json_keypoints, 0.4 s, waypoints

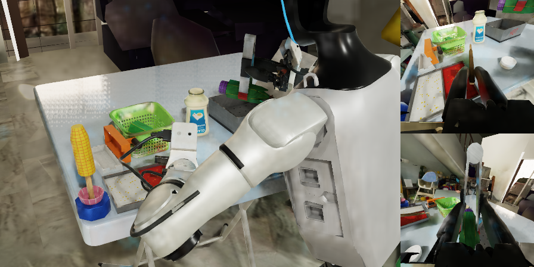R 309 -228 191, 93 36 8, 34 -93 16, 34. L 293 27 70, 67 -65 -36, -72 -69 -10, 9. Camera -261 594 571, 58 -66 -48, -75 -66 0
{"right": {"points": [197.3, -270.6, 181.2, 299.8, -202.7, 186.5, 318.2, -252.6, 195.1]}, "left": {"points": [212.7, 104.9, 112.9, 282.8, 16.9, 68.8, 303.4, 36.6, 71.6]}}

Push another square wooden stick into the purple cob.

{"right": {"points": [190.2, -277.8, 183.1, 275.8, -193.6, 192.6, 287.8, -208.7, 197.5]}, "left": {"points": [239.5, 161.0, 148.4, 289.7, 58.6, 109.7, 307.1, 67.5, 113.9]}}
